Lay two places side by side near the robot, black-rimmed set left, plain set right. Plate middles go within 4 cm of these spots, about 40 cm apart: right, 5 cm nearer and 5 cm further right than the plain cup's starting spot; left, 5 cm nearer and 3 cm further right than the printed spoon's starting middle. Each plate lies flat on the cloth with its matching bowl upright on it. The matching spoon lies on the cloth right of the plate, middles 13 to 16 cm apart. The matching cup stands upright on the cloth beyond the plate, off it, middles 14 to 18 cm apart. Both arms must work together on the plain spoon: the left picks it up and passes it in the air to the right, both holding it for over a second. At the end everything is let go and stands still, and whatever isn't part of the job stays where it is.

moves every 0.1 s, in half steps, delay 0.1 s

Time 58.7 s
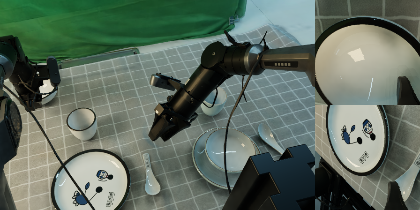C550 R505636339443575466564566540049 L416651379494598520528521406033

R675466528519566462540 L502514499498500499467
R676472531522574464527 L502506499500500500483
R677474533525580467510 L502504499500500500492
R679476534527584470500 L501478498500500500492
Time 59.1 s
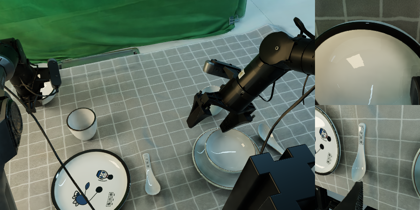C550 R533628341452587493586548518098 L416653379494598519528520406009

R679480534528586472500 L501452498500500500492
R681486534531584471500 L501430498
R682490532531582469500 L499410502
R656498528526566474500 L498422506508500502492
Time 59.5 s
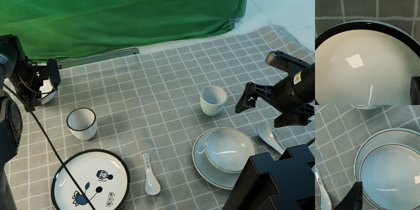C550 R558624344467592522592536488098 L416651378495598517528518406009

R629502522520550479500 L498440506508500502492
R578504517514528487500 L498458508508500502492
R540502513508514492500 L498464506508500502492
R518500511505506495500 L498466508508500502492
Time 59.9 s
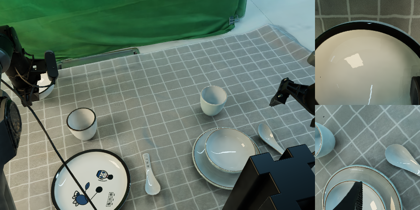C550 R580624347488591539589528463098 L416645378495598517528518405009

R512500509503504497500 L498466508508500502492
R510500509503504497500 L498472506506500502492
R510500511503504497500 L499480504
R508502508 L499490502
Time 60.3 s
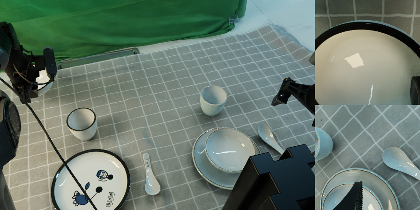C550 R581624347489591540589527463098 L416642379494598519527520406009

R505502505
hold
hold
hold
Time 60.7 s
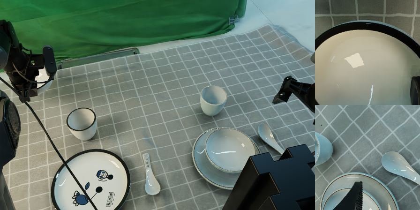C550 R582623348490590542588527462098 L416641379494598520527521406009

hold
L512482480
L523466463500502500492
L542448430498504499492
L554442409498506499492
L568448394496508499492
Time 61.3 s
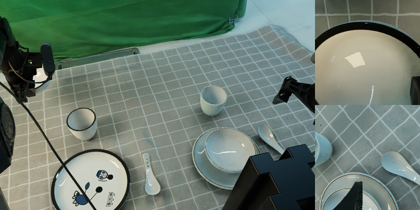C550 R582623348490590541588527462098 L419634371494598520527521406009

L571458389496510501492
L573476383494510500492
L573488381492510500492
L572502379491512502492
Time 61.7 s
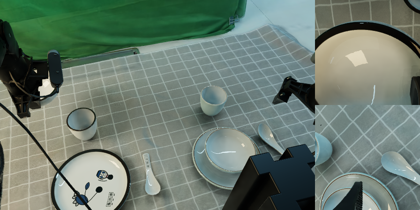C550 R582623348490590541588527462098 L432625352496598519521519404009

L570508378493514502492
L568520378493518502492
L565528381495522503492
L564544387495526505492
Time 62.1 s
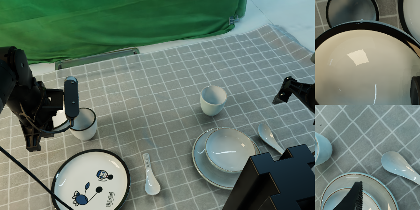C550 R582623348490590541588527462098 L443624334498599516514516402009

L561556388495530505492
L554570401497532503492
L546578413497534503492
L531578440499526504492
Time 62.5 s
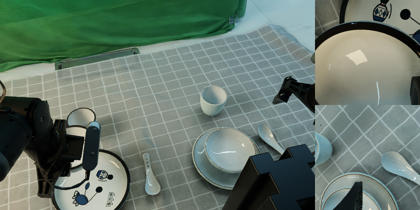C550 R582623348490590541588527462098 L455632313501599514495514401009

L519576460499522504492
L510570480501514502492
L505568489501510502492
L502558494499506504492
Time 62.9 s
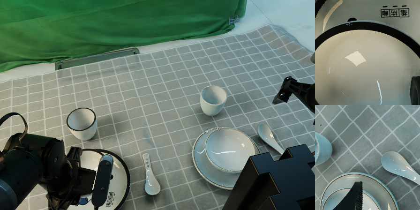C550 R582623348490590541588527462098 L459642306502599514486514402009

L499552496497504503492
L495536495497504503492
L495526495497502503492
L493518494495502505492
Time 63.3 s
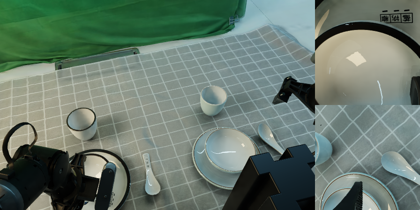C550 R582623348490590541588527462098 L460648306503599516484516403009

L493516494495502505492
L494516492495502505492
L496516493495502505492
L496514493
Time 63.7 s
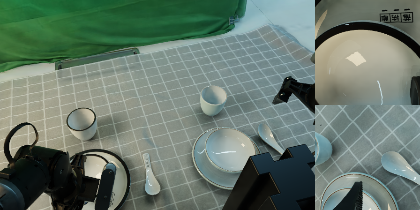C550 R582623348490590541588527462098 L460649306502599515483515403009

L499508496
L499504498
hold
hold
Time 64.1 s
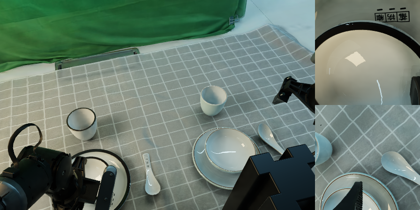C550 R582623348490590541588527462098 L459650305501599514483514402009

hold
L500500500500500500520
L500500500500500500520
L500500500500500500514
hold
L500472494
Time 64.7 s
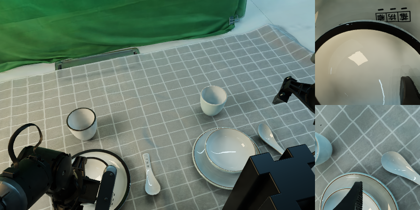C550 R582623348490590541588527462098 L459650306501599514483514403027

L499444489
L486408492504494499500
L472388497508488500500
L432390515528462497540
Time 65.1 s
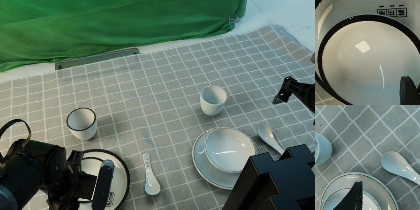C550 R582623348490590541588527462098 L458641305501599516485516402028

L399400529545440494540
L396424534547440496540
L410442534539450500536
L448462525525472500523
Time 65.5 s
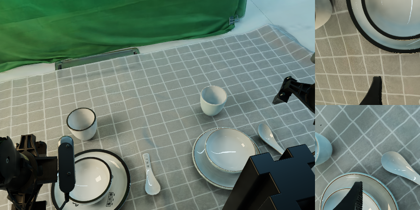C550 R582623348490590541588527462098 L443628308494594533514534407084

L477474517515488500508
L495482509511496499500
L502484509509498498500
L502486507507498498500
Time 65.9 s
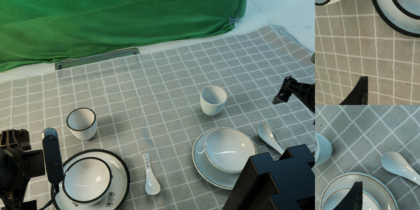C550 R582623348490590541588527462098 L438626310490592538521539410099

L502486507507500498500
L501488504
L501492502
L499496502
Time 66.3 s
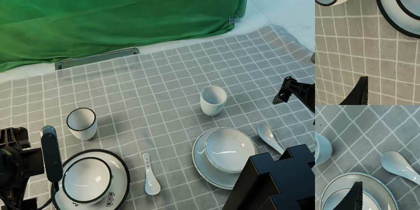C550 R582623348490590541588527462098 L438624311491591540522541412099

hold
hold
hold
hold
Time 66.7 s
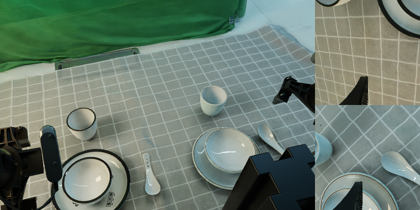C550 R582623348490590541588527462098 L438624311491591541522542412099

hold
hold
hold
hold
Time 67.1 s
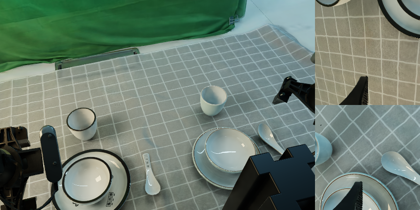C550 R582623348490590541588527462098 L438624311491591541522542412099

hold
hold
hold
hold
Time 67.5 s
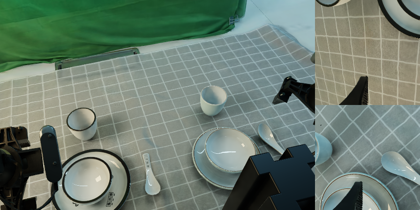C550 R582623348490590541588527462098 L438624311491591541522542412099

hold
hold
hold
hold
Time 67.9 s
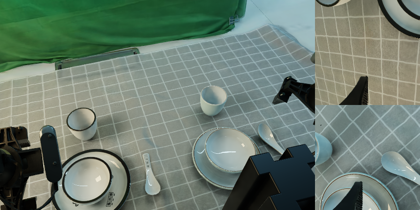C550 R582623348490590541588527462098 L438624311491591541522542412099

done
